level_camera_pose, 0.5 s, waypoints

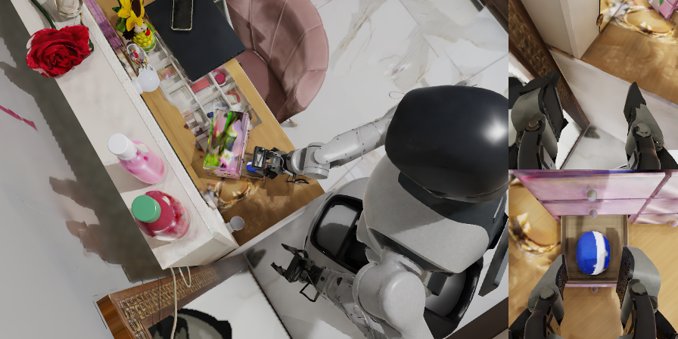R 13 1442 326, -73 68 12, 16 1 99, 50. L 76 1396 17, -83 34 45, 48 0 88, 57. Camera 1508, 0 98 21, 100 0 0
R503861332427568512516501599050 L519849254417534545548500588057

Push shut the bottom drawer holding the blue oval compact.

R515869330408536515516500599049 L519849254417533545548500588059
